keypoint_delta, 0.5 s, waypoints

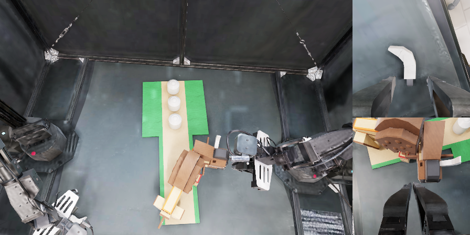R 179 678 176, -56 83 7, 19 5 98, 0. L -341 848 47, 0 100 0, -52 0 -86, 42. Camera 867, 1 90 44, 100 -1 0

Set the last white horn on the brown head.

R478527497504502521507500520 L500506500497500497502500504
